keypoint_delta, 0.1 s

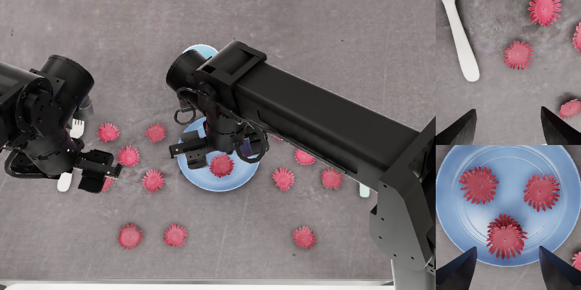R 27 671 282, 1 100 -1, 97 -1 26, 55. L -205 636 232, 0 100 -1, 97 0 -25, 57. Camera 730, 2 91 42, 100 -2 0

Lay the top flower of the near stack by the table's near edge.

R495513502497501498506500502 L500500500505500499496500501
